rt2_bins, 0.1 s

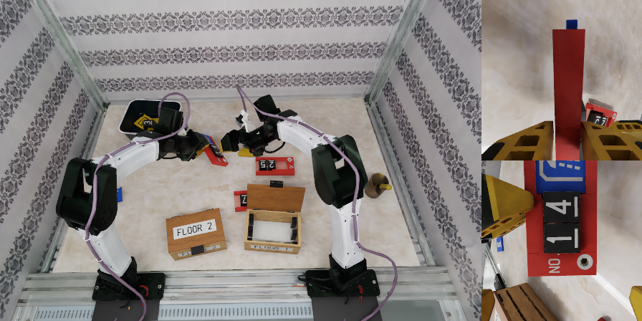R 389 4 122, -1 79 -62, 34 -58 -74, 90. L 420 102 109, 45 -51 -73, 34 -66 67, 16. Camera -167 -41 893, 56 2 -83, -1 -100 -3

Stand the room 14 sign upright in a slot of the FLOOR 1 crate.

0 128 128 128 128 128 128 7 128 128 128 128 128 128 255
